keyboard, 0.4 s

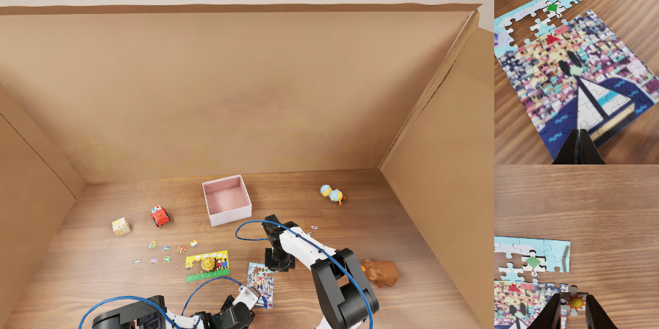R 100 861 301, -3 100 -7, 100 2 -7, 18. L -2 893 198, 48 69 54, 74 1 -67, 2. Camera 909, -1 72 70, 100 1 0

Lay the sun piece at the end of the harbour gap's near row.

R> a3 f10 s3 q1 l1 x1
